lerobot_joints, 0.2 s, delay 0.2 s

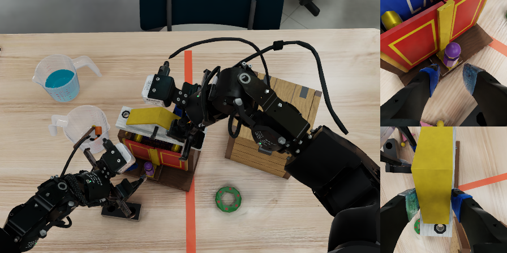R joints 48 20 -54 88 52 25 -73, 313 31 206, 14 48 -87, 97 -25 2, 32. L joints -10 -45 49 77 -28 -22 0, 271 106 67, 46 -63 -63, -80 -59 1, 26. Camera 1 2 865, 43 0 -90, 0 -100 0
{"right_j1.pos": 48.0, "right_j2.pos": 20.2, "right_j3.pos": -54.3, "right_j4.pos": 87.8, "right_j5.pos": 52.3, "right_j6.pos": 24.8, "right_j7.pos": -72.7, "right_grip.pos": 35, "left_j1.pos": -10.4, "left_j2.pos": -45.3, "left_j3.pos": 49.5, "left_j4.pos": 76.9, "left_j5.pos": -28.0, "left_j6.pos": -22.5, "left_j7.pos": 0.2, "left_grip.pos": 29}

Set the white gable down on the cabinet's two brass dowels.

{"right_j1.pos": 51.5, "right_j2.pos": 18.8, "right_j3.pos": -59.0, "right_j4.pos": 82.2, "right_j5.pos": 54.3, "right_j6.pos": 25.1, "right_j7.pos": -69.1, "right_grip.pos": 0, "left_j1.pos": -10.4, "left_j2.pos": -45.3, "left_j3.pos": 49.5, "left_j4.pos": 76.9, "left_j5.pos": -28.0, "left_j6.pos": -22.5, "left_j7.pos": 0.2, "left_grip.pos": 28}
